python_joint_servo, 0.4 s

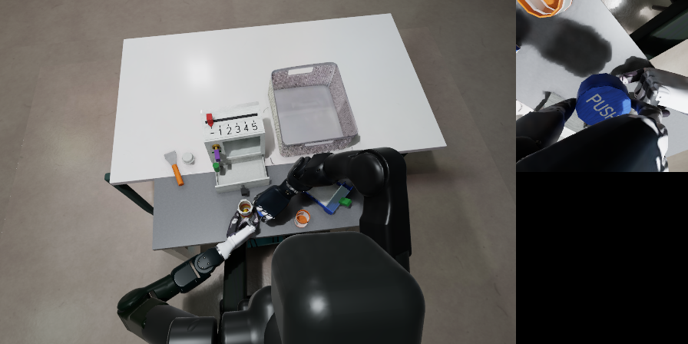R joints -117 -18 137 -4 -41 -12 -46, 340 26 115, 14 16 -98, -75 66 0, 60, tips -15 71 175, -16 146 184, -23 96 122, -42 99 120, -60 102 115. L joints -14 39 -58 -19 151 8 -1, 361 97 34, 98 -9 -15, -9 -100 0, 44, tips -4 92 170, -6 152 180, 4 105 117, 24 109 118, 42 111 116. Camera 63 58 1043, 40 -1 -91, -8 -100 -2
right.servo_j([-2.045, -0.318, 2.389, -0.063, -0.715, -0.207, -0.798])
right.gripper.move(0.060)
right.move_thumb(-0.015, 0.071, 0.175)
right.move_index(-0.016, 0.146, 0.184)
right.move_middle(-0.023, 0.096, 0.122)
right.move_ring(-0.042, 0.099, 0.120)
right.move_little(-0.060, 0.102, 0.115)
left.servo_j([-0.241, 0.675, -1.016, -0.332, 2.632, 0.137, -0.014])
left.gripper.move(0.044)
left.move_thumb(-0.004, 0.092, 0.170)
left.move_index(-0.006, 0.152, 0.180)
left.move_middle(0.004, 0.105, 0.117)
left.move_ring(0.024, 0.109, 0.118)
left.move_little(0.042, 0.111, 0.116)

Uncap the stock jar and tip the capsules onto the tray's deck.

right.servo_j([-1.881, -0.332, 2.381, -0.106, -0.789, -0.127, -0.680])
right.gripper.move(0.016)
right.move_index(-0.016, 0.147, 0.184)
left.servo_j([-0.246, 0.684, -1.019, -0.342, 2.623, 0.124, -0.021])
left.gripper.move(0.000)
left.move_thumb(-0.004, 0.091, 0.170)
